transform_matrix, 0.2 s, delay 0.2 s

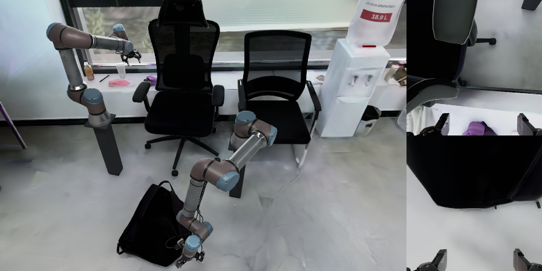R -645 -275 106, 4 18 -98, 81 -58 -7, 87. L 508 423 731, 13 -19 -97, -25 94 -22, 87. Camera -1384 -542 1920, 71 15 -69, 22 -98 1
right matrix: 0.581 0.813 0.041 -0.645 0.796 -0.578 0.181 -0.275 0.171 -0.072 -0.983 0.106; gripper: 0.087
left matrix: -0.959 -0.250 0.132 0.508 -0.272 0.943 -0.190 0.423 -0.077 -0.218 -0.973 0.731; gripper: 0.087

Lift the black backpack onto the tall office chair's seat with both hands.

right matrix: 0.581 0.813 0.043 -0.639 0.796 -0.578 0.181 -0.276 0.172 -0.071 -0.983 0.089; gripper: 0.088
left matrix: -0.949 -0.286 0.130 0.468 -0.306 0.934 -0.185 0.413 -0.068 -0.216 -0.974 0.749; gripper: 0.088
